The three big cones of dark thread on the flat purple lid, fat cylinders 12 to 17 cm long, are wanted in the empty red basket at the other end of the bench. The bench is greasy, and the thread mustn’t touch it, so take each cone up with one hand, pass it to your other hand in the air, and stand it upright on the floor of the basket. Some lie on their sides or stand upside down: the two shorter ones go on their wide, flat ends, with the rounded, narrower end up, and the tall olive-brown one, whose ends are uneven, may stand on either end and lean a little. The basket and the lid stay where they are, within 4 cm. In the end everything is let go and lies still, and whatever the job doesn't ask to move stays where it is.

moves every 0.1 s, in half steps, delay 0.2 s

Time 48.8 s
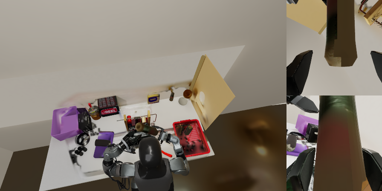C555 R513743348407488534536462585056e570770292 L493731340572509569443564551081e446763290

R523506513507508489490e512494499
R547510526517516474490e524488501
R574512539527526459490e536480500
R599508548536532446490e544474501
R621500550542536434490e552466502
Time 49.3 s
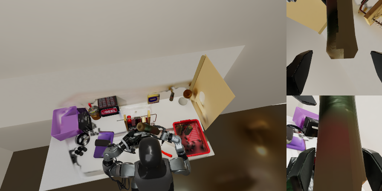C555 R519745351408498540535450579056e574768292 L493730340572509569443564551081e446763290

R637484548547540425490e554458502
R648468543548542419490e554452500
R655448538548544415490e552446500
R652432527546546415490e548442501
R645418517544546416490e542442499
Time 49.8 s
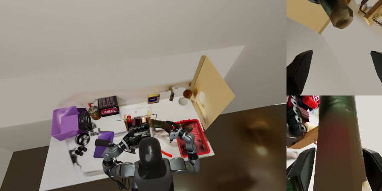C555 R546741359430528565512414549056e585759293 L493731340572509569443564551081e446763290

R630410505541544424490e534444498
R615406497536542434490e528448499
R595412493530538445490e522454499
R576426491525532459490e516464500
R553452494517522476490e508478499
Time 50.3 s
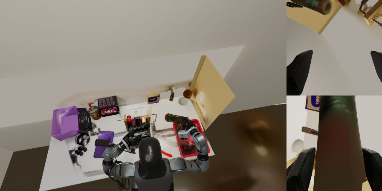C555 R570724360469534589469408525056e592748293 L493731340572509569443564551081e446763290

R532474498509514489490e504490498
R522488501502508496490
R516492502502506500490
R514492502
R514494504
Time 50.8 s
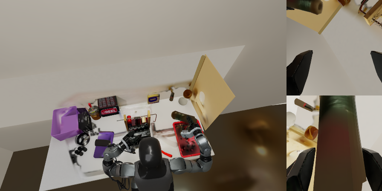C555 R575719358480531593459411521056e594744293 L493731340572509569443564551081e446763290

R514494504
R512494503
R506496501
R502496500
hold
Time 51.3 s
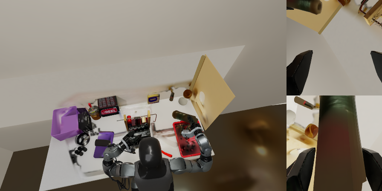C555 R576718359481531593461411522056e594744293 L493731340572509569443564551081e446763290

hold
R500516502491500487490e502492496
R498562504473500457490e510474487
R504622500445496419490e514452480
R518666484424488393490e515436478
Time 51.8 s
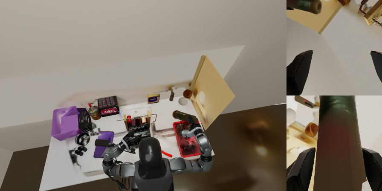C555 R576721359485537592454415526056e595741292 L493731340572509569443564551081e446763290

R535676460415480384490e512430485
R547650445421478396490e505440493
R542600450444482429490e502462498
R523546472472490465490e500484500
R509514491491496487490
